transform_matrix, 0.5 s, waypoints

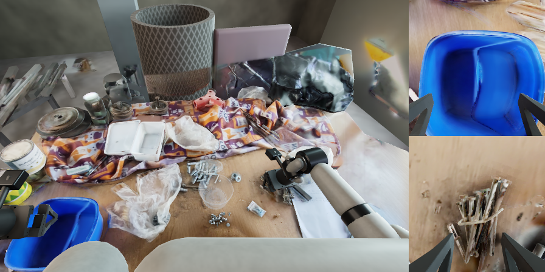R 468 -189 17, 25 22 -94, 31 -94 -14, 49. L 271 486 180, 46 2 -89, 3 -100 0, 89. Base. Camera 65 60 688, 70 0 -71, 0 -100 0
right matrix: 0.918 0.310 0.246 0.468 0.259 -0.941 0.218 -0.189 0.299 -0.136 -0.944 0.017; gripper: 0.049
left matrix: 0.888 0.029 0.458 0.271 0.024 -1.000 0.017 0.486 0.458 -0.004 -0.889 0.180; gripper: 0.089
base: 0.000 0.000 0.000

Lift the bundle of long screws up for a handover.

right matrix: 0.918 0.305 0.255 0.472 0.255 -0.944 0.210 -0.189 0.305 -0.128 -0.944 0.017; gripper: 0.050
left matrix: 0.888 0.028 0.458 0.271 0.024 -1.000 0.013 0.485 0.458 -0.001 -0.889 0.180
base: 0.000 0.000 -0.002
